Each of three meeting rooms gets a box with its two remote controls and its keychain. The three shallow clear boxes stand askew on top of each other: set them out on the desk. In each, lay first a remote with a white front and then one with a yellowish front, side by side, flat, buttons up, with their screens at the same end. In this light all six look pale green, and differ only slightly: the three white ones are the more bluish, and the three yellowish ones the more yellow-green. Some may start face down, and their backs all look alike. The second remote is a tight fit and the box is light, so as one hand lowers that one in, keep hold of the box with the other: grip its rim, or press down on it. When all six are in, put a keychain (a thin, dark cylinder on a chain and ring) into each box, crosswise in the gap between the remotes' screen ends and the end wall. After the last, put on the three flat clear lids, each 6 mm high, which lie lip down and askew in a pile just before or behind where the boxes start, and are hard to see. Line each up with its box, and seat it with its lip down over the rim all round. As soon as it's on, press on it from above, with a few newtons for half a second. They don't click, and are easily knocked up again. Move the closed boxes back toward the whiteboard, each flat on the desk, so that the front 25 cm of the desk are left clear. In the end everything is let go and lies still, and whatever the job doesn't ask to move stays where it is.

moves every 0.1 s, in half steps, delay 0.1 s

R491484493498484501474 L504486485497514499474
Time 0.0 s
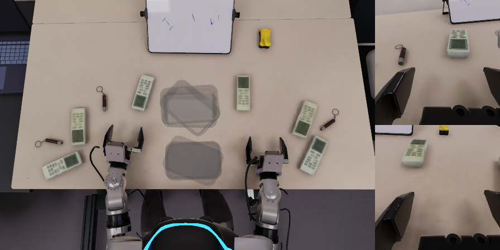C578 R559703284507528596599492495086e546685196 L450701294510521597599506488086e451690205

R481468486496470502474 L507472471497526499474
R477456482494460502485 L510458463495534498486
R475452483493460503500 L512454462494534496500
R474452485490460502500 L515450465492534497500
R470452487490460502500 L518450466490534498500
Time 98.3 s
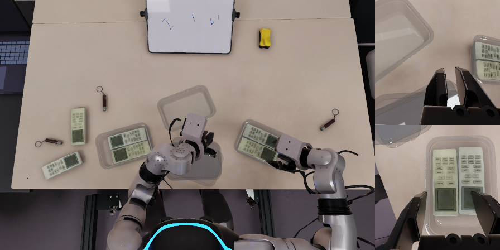C578 R558694271445580523540501591053e577652215 L513688286548570553587469463014e465681244

L452490479510500493500e442510477
L441496480510498493500e429508467
L426498475512496493500
L458492479509500490500
L449492483510498493500
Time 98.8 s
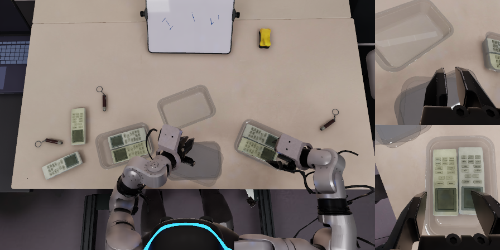C578 R558694271445580523540501591053e577652215 L499687282549564560587469463014e451684236

L441494480508496494500e441498449
L422498475511492495500e430494430
L447492484508494494500
L447492488508492494500
L435494487508490494500
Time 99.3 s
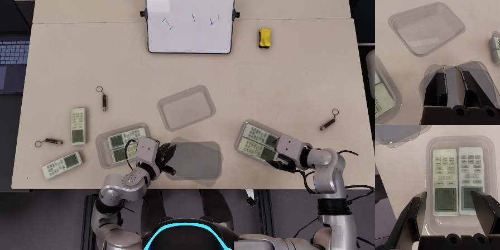C578 R558694271445580523540501591053e577652215 L486686278549557565587467463014e440684224

L417502479510486498500
L438498488508488499500e475488437
L435498491507486501500e480486439
L430500489506484499500
L416504486508478499500
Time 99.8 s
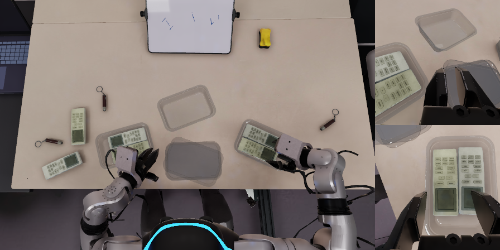C578 R558694271445580523540501591053e577652215 L473686274545553572589466469014e436683211

L434504489507484501500
L432508494506480504500
L425514493503476503500
L412522492503470503500
L413522496502468506500
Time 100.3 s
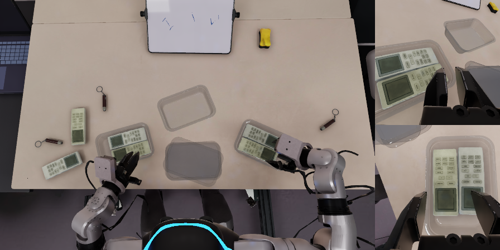C578 R558694271445580523540501591053e577652215 L458688272534548581592467481014e438682199

L420524502501466506500e506488465
L434522503501472506500e502490475
L452520499498480505500
L463518501497482503500
L469520498494484502500
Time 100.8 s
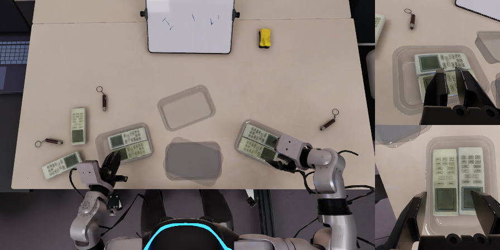C578 R558694271445580523540501591053e577652215 L444691273515547587595470499014e440682194

L471520499494484502500
L477516497494488502500
L480516498494488502500
L480516498496490502500
L480516498496490502500e495494493
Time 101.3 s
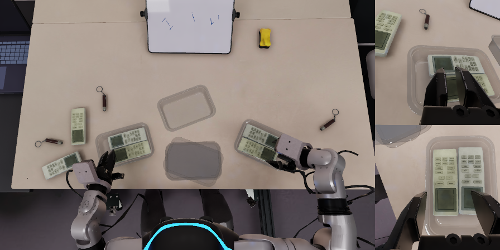C578 R558694271445580523540501591053e577652215 L439693274506548588595472509014e441682194

L481514497494490502500e494492492
L487512495494494502500
L495510493
L498508494
L499510494
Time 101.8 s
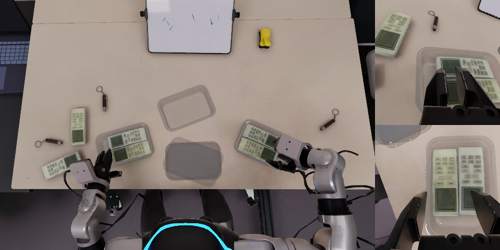C578 R558694271445580523540501591053e577652215 L436694275501548588595473514014e441682194

L499510494
L499510492
L498508494
L498504496
hold
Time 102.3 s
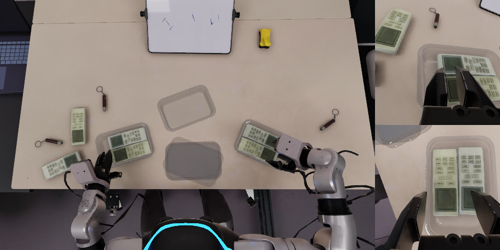C578 R558694271445580523540501591053e577652215 L436695274500549587595473515014e441682194

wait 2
L477508508498484501500
L454514514494468502500
L440518517491456504500
L441520515486456504500
L448518511485456500500
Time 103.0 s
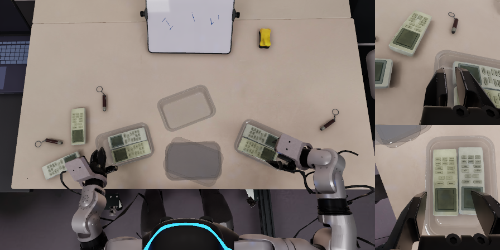C578 R558694271445580523540501591053e577652215 L428696277483552584591476533014e442684198

L452516510484456498500
L455512506485456496500
L457510506485456496500
L463506501486456493500
L468504501485456491500
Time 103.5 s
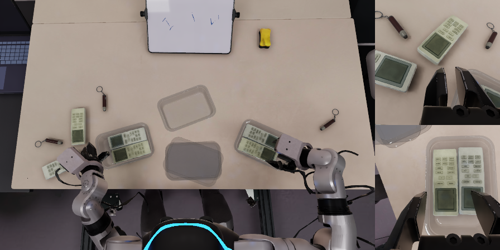C578 R558694271445580523540501591053e577652215 L418698279459560568575480563014e445688211

L473502499485456491500
L475500498485458491500
L480498494487458490500
L483496492489458490500
L490496491489458490500
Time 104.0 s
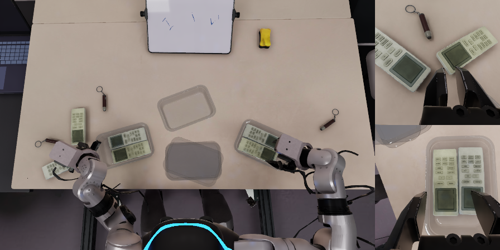C578 R558694271445580523540501591053e577652215 L412698279443569545548483586014e449688225

L490494491489456490500
L492492491488456492500
L495492489489456494500e546480565
L497494488489456494500
L497496484488456497500
